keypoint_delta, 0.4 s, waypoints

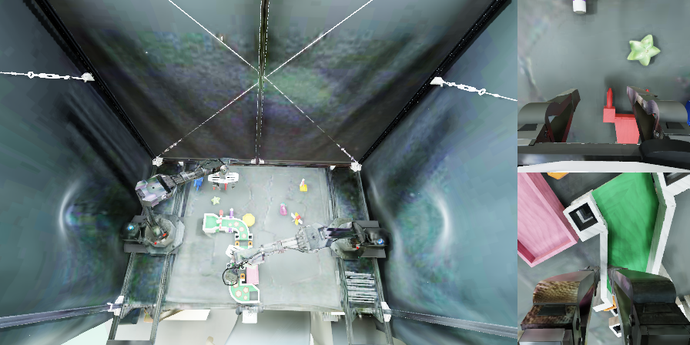R -35 1186 141, 7 99 13, -88 0 47, 6. L -151 1149 482, 4 100 -9, -100 4 1, 60. Camera 1226, 2 90 45, 100 -2 0

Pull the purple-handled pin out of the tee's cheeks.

R500489490488502501498501495 L519507457490494473499497473
